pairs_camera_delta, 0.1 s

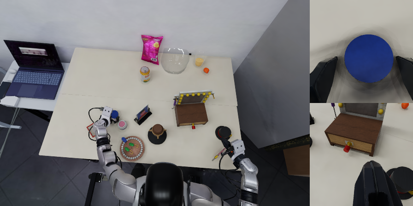R 342 185 827, -38 -59 72, 91 -37 17, 0. L -265 78 1042, 24 -32 92, 94 32 -14, 73. Camera 1001, 1 -40 -92

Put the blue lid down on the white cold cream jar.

R: rotation rx=+0.0 ry=+0.1 rz=+0.1 | L: position x=+1 y=-1 z=+0 rotation rx=+0.3 ry=+0.1 rz=+0.0 grip=-39
